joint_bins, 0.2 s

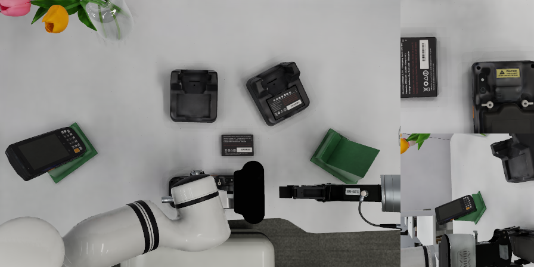R joints 19 84 -122 -41 -43 -84 -217, 264 -161 186, 3 91 -41, -1 -41 -91, 56. L joints -78 -122 158 49 108 60 -162, 258 -1 37, 0 0 -100, -100 2 0, 55. Camera 296 -4 878, 10 -1 -99, -3 -100 0

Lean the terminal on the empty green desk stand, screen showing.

128 129 128 127 128 129 128 234 128 140 127 148 128 131 120 57
